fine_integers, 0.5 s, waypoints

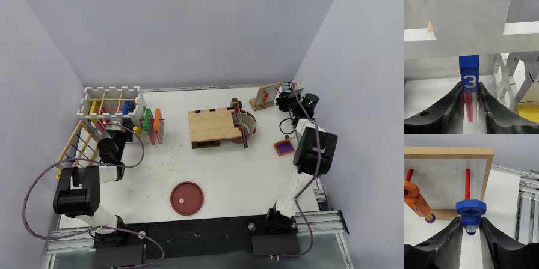R 564 -447 125, 93 23 -27, 25 -97 2, 19. L 451 285 155, 99 -13 -1, -13 -99 -1, 14. Camera -99 -21 995, 49 -3 -87, -7 -100 -1
56382,-44701,12509,-23790,-3131,-18076,1866,45099,28472,15539,21630,-1483,21501,1393

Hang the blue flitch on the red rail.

56636,-44352,11503,-23937,-2941,-17792,0,45347,31083,15558,21788,-1060,21772,0
